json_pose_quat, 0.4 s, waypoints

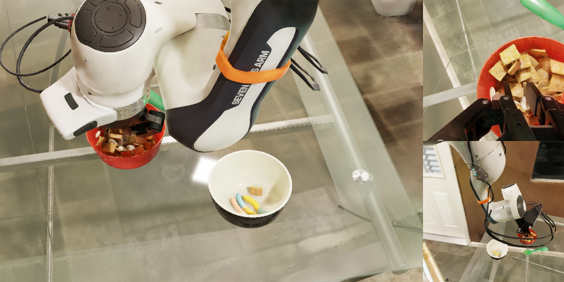R 609 -156 41, 25 -35 -90, -96 -19 -19, 24. Camera 279 406 721, 21 -64 -74, -95 -31 0
{"arm": {"position": [0.609, -0.156, 0.041], "rotation": [0.054, 0.739, -0.635, 0.216], "gripper": 0.024}}

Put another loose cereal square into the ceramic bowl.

{"arm": {"position": [0.609, -0.156, 0.039], "rotation": [0.053, 0.737, -0.638, 0.214], "gripper": 0.025}}
